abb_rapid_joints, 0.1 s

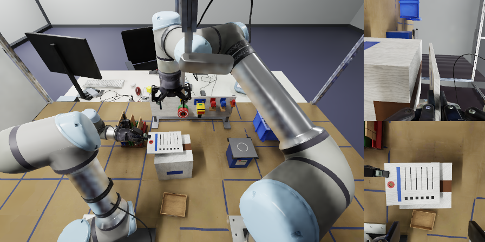R joints 122 -77 53 -66 -91 28, 406 31 496, 0 0 -100, 9 -100 0, 87. L joints -65 -108 -109 -138 30 83, 441 170 249, -8 -100 -5, 6 -5 100, 8. Camera -70 -12 926, 68 1 -73, 0 -100 0
T_ROB_R: MoveAbsJ [122.1,-77.0,53.0,-66.1,-90.9,27.7], vmax, fine, tool0;
T_ROB_R: g_MoveTo 87.2;
T_ROB_L: MoveAbsJ [-65.2,-107.5,-109.4,-138.0,30.5,82.7], vmax, fine, tool0;
T_ROB_L: g_MoveTo 7.7;

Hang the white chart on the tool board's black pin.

T_ROB_R: MoveAbsJ [122.5,-79.0,57.9,-72.5,-92.4,27.5], vmax, fine, tool0;
T_ROB_R: g_MoveTo 87.3;
T_ROB_L: MoveAbsJ [-68.5,-104.1,-101.0,-126.5,29.2,49.3], vmax, fine, tool0;
T_ROB_L: g_MoveTo 0.1;
